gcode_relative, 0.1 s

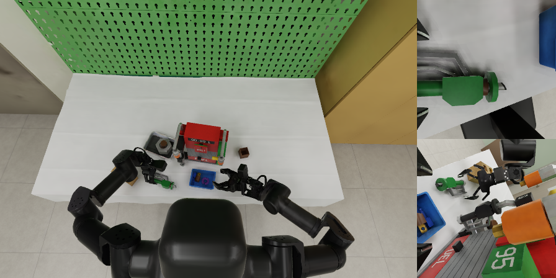R 347 -55 185, 34 87 -37, 83 -46 -32, 77. L 368 278 28, -26 -33 -91, -95 25 18, 79. Camera 70 -6 1249, 42 0 -91, 5 -100 2

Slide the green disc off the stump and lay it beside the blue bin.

T1 G91 G1 X0.0 Y0.0 Z0.0 A0.0 B0.0 C0.0 S76.9
T2 G91 G1 X-1.0 Y-0.5 Z-1.4 A0.0 B0.0 C0.0 S80.1
